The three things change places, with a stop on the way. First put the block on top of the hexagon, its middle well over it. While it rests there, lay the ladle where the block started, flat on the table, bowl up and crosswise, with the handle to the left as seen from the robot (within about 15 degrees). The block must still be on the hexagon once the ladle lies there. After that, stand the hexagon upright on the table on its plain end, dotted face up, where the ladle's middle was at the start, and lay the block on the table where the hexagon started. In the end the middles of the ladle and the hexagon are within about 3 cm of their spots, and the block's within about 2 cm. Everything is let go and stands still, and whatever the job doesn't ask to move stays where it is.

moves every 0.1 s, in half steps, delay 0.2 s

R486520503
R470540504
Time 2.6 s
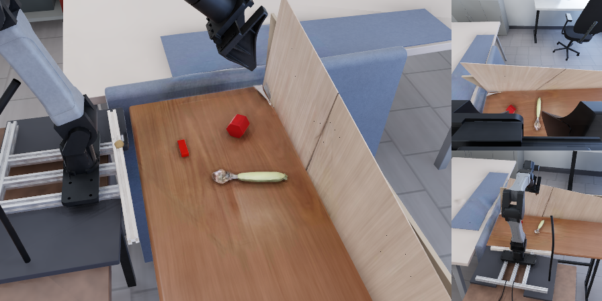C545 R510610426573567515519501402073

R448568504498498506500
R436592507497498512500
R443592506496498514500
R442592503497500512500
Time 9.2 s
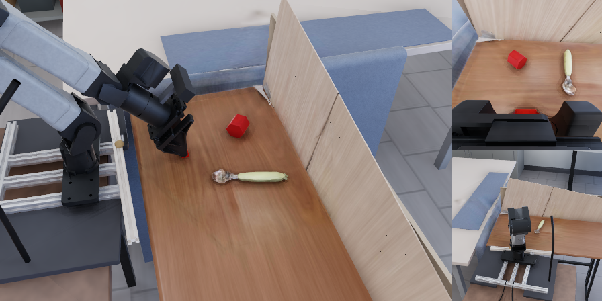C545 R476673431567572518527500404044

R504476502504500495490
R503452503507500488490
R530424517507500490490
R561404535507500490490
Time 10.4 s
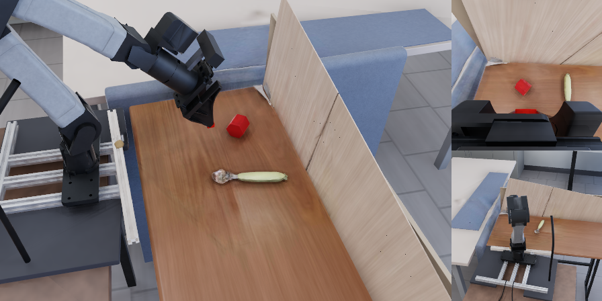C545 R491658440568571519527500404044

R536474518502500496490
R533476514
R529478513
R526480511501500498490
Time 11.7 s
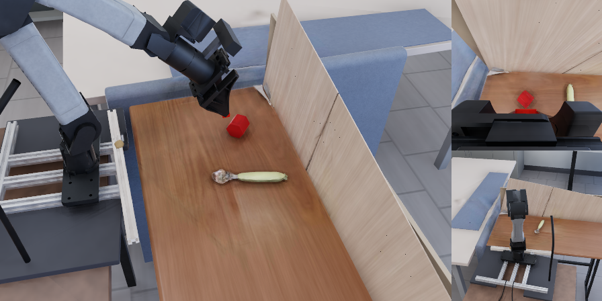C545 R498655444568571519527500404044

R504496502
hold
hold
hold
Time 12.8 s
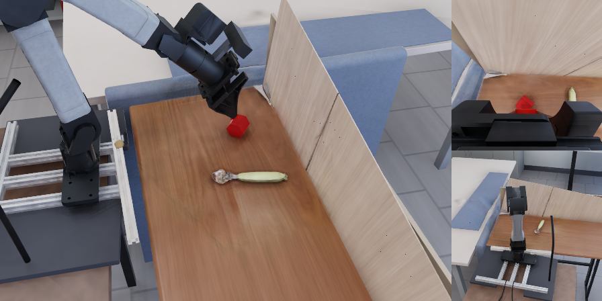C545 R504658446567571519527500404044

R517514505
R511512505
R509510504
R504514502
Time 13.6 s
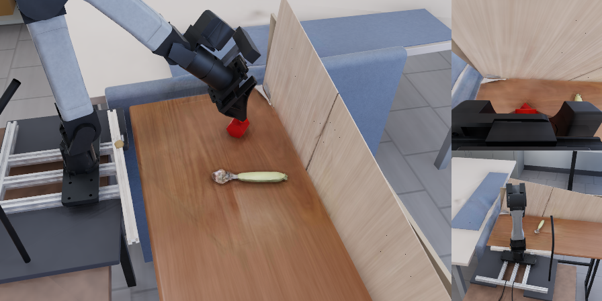C545 R509661447569570520527501404044

R486520492
R486520492
R485520494
R485520494
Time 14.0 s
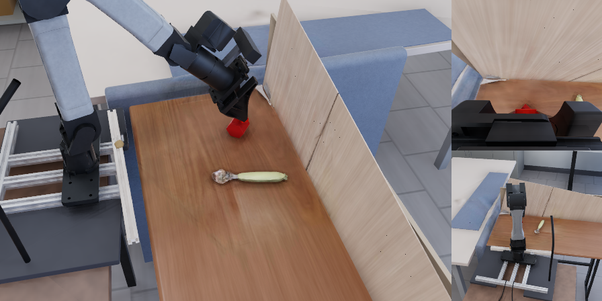C545 R509661447569569520527501404044

R485518494
R489512495
R494504498
hold
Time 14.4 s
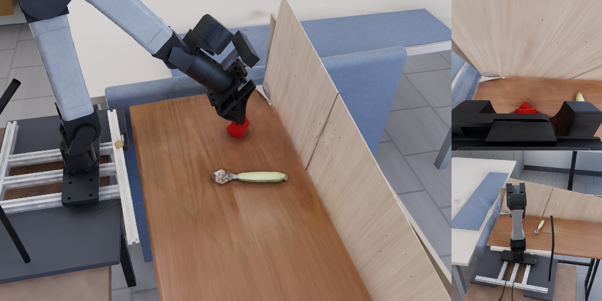C545 R507663446568571519527500404044

hold
hold
R500500500500502500529
R500500500500500500529
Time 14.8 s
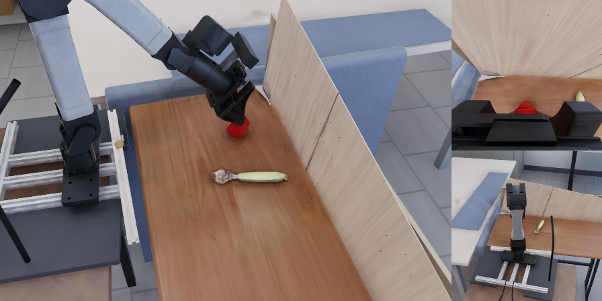C545 R507663446568571519527500404044

R500500500500500500527
R500500500500500500507
hold
hold
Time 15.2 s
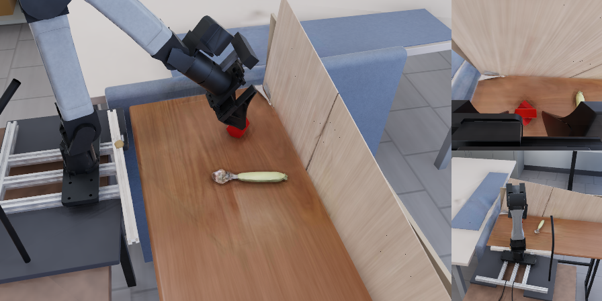C545 R507663446568571519527500404073

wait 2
R496480500502500496500
R491462500504500491500
R495450472504506495500
R501444446504512502500
R507456453501510503500
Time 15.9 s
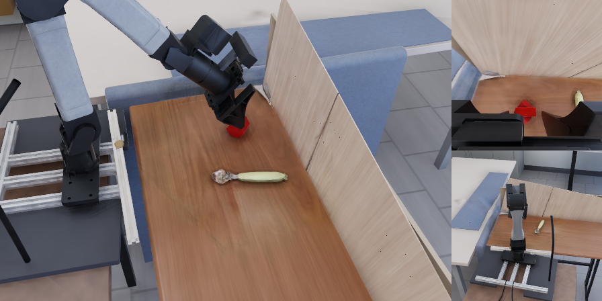C545 R505661445568570519527501404072

R519466451501510503500
R527470447503508503500
R533472429502512505500
R529472454502506501500
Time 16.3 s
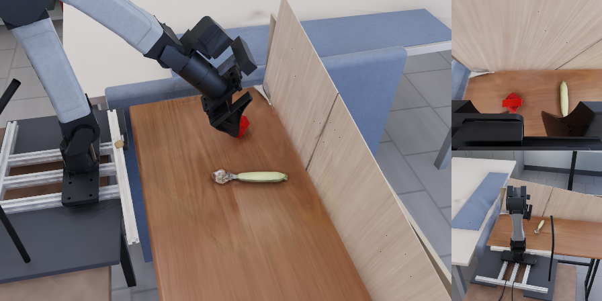C545 R504661432563577510516501401072

R528476455501504503500
R524484449499504506500
R526488439499508508500
R524490449499506506500
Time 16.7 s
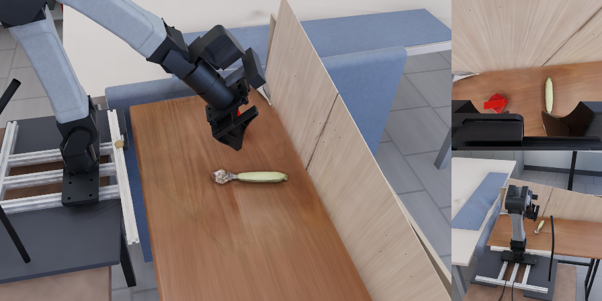C545 R506660423560580507510501400072

R524488460500502504500
R522486468500502504500
R521486472
R520486478500500500500
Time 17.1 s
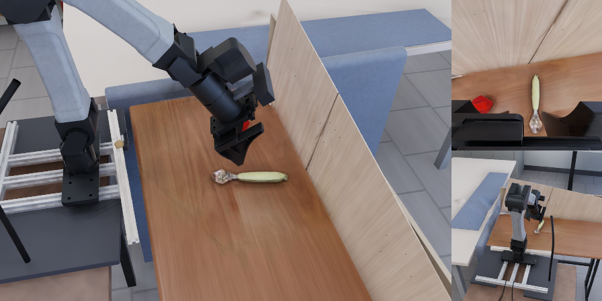C545 R507661414555583503504501400072

R519486482500500500500
R520486485499500502500
R521486483
R521486481498502499500
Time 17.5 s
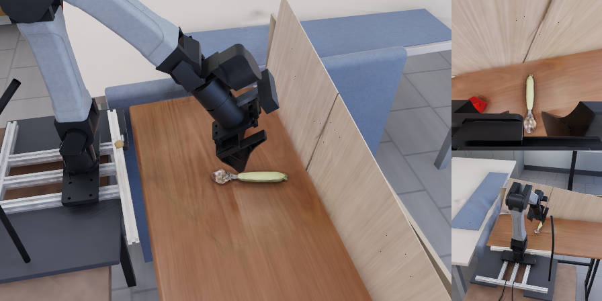C545 R507662411553585502503500400072

R518486484
R517484490
R516484494
R517484496
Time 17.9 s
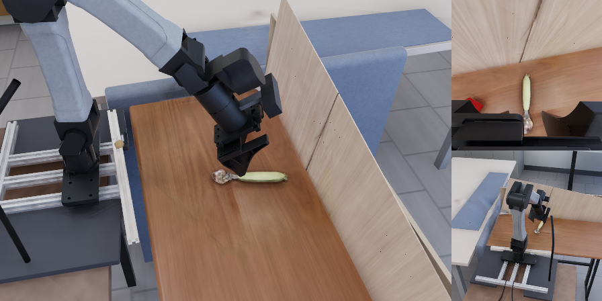C545 R508662409552585501502500400072

R517484496
R517484496
R514486497
R507494499
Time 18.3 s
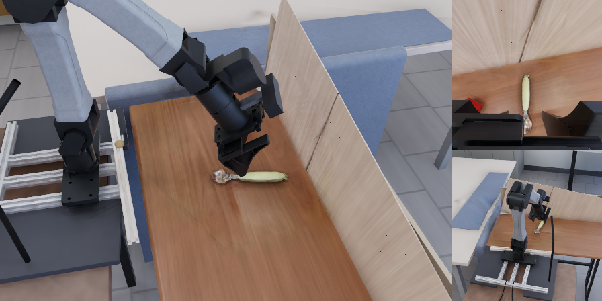C545 R509661408553585501502500400072

hold
hold
hold
hold
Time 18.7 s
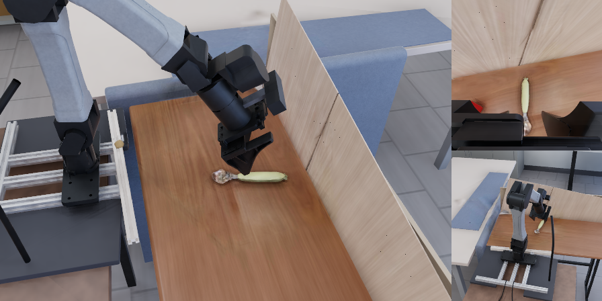C545 R510660408553585501502500400072

hold
R515516500500500500482
R526530500500500500482
R523530501500500500494
R520528500501500498505
R523522501
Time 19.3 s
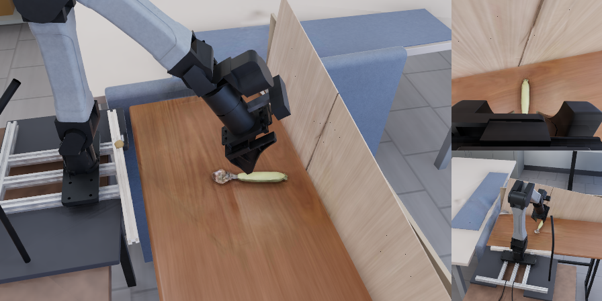C545 R512665408552586501502500400055

R522524501
R514522502
R513518501
R513514501
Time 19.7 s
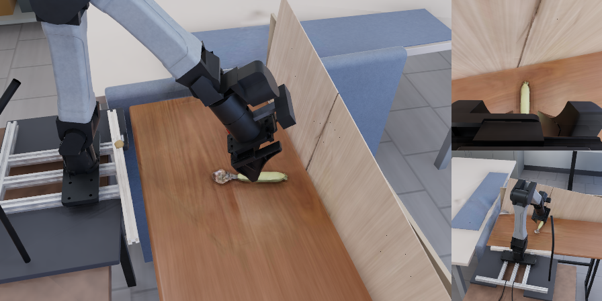C545 R514669408552585501502500400054

R510514502
R506516501
R506518501
R504516502
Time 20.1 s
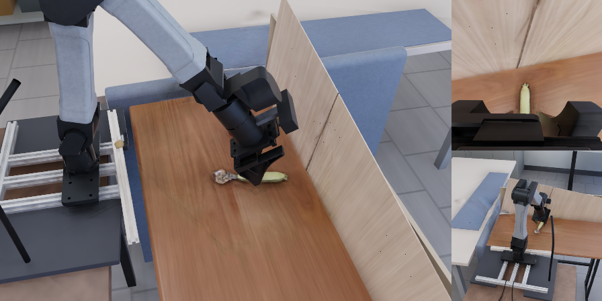C545 R516671408553585501502500400054

R499514502
R497508501
R497506501
R497506501
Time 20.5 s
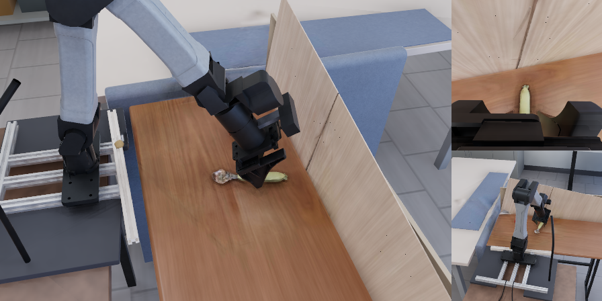C545 R517672408553585501502500400054

R497506501
R493506501
R491508500
R491508500
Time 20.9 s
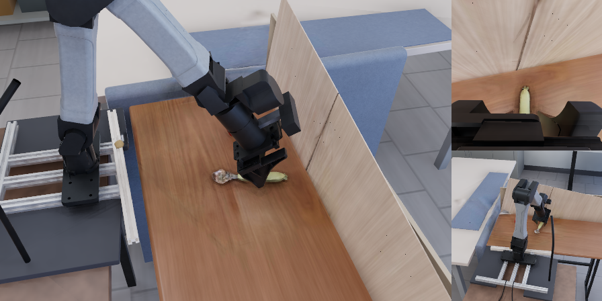C545 R518672408554584501502500400054

R490508502
R491506500
R495504502
hold
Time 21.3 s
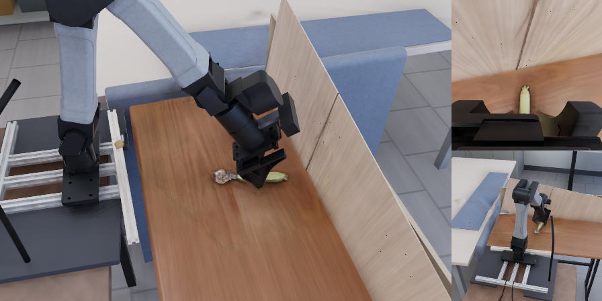C545 R517673408554584501502500400054

hold
hold
R500500500501500503460
R500500500501500503460
R500500500500500500461
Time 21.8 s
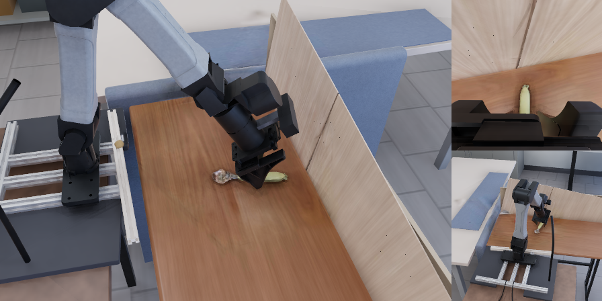C545 R516673408553585501502500400030

R502498501500500500480
R501498498500502500481
R501498498500502500481
hold
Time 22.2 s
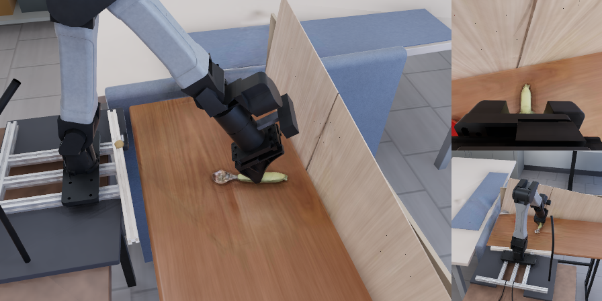C545 R516673409553585502503501400020

R501478498500502496490
R498458499500502489490
R487446505500490491490
R480434511498478490490
R472448520498462490490
R463466525500452491490
R454482530498444495490
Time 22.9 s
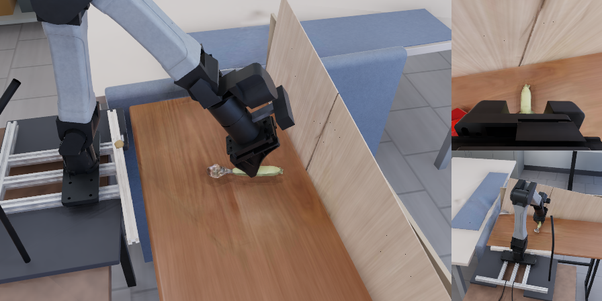C545 R512666410554584506511500401020

R453486532498442495490
R459482535499440493490
R461480535500438491490
R463482536500438491490
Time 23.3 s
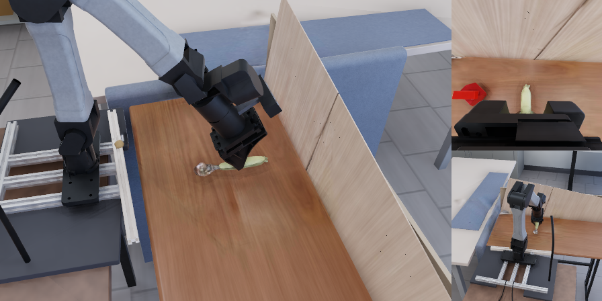C545 R504667413549585518533501406020

R462484538500436491490
R462484538500436491490
R463484541500436489490
R465484540501438487490
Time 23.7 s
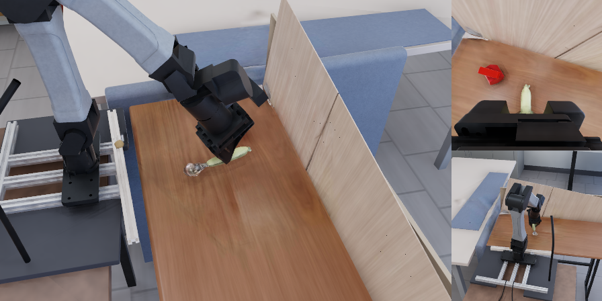C545 R497666417541586531558502418020

R465486540501438487490
R466486538500438489490
R468486538500438489490
R473486538501438487490
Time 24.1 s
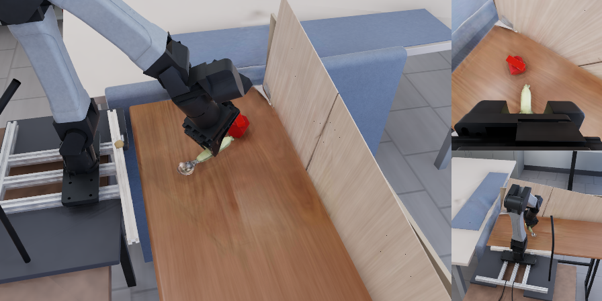C545 R490666422530586541578503438020

R477482538503438484490
R480482537505438485490
R480482537505440485490
R483482539505440485490
